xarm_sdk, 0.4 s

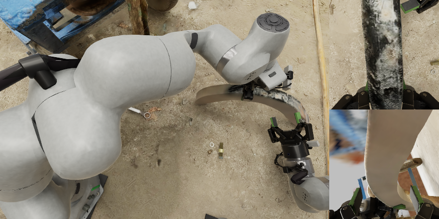R 514 -382 162, 87 46 15, -7 43 -90, 87. L 543 -212 189, 1 -24 -97, -100 -9 1, 47. Camera 164 -6 838, 31 10 -95, 33 -95 0
right.set_servo_cartesian([514.0, -382.0, 161.6, -80.4, 24.4, -58.2])
right.set_gripper_position(847)
left.set_servo_cartesian([542.8, -212.1, 188.8, 179.2, -13.8, -84.7])
left.set_gripper_position(455)

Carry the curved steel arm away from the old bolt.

right.set_servo_cartesian([517.9, -385.5, 162.4, -79.5, 24.3, -58.6])
right.set_gripper_position(846)
left.set_gripper_position(69)
